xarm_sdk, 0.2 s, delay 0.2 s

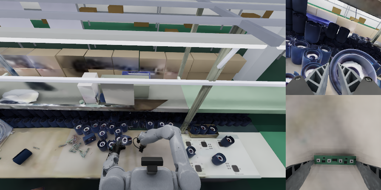R 352 24 19, -1 1 -100, 90 -44 -1, 73. L 339 236 241, 93 -11 -34, 1 -95 32, 15. Camera -113 69 1314, 69 -3 -72, -1 -100 3
right.set_servo_cartesian([352.4, 23.9, 19.1, -179.2, -0.5, 63.7])
right.set_gripper_position(751)
left.set_servo_cartesian([339.1, 235.5, 241.3, 136.8, -62.3, 40.2])
left.set_gripper_position(158)

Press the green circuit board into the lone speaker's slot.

right.set_servo_cartesian([354.1, 28.2, 52.1, -169.9, -7.6, 56.9])
right.set_gripper_position(329)
left.set_servo_cartesian([339.1, 235.6, 241.3, 136.7, -62.2, 40.4])
left.set_gripper_position(0)
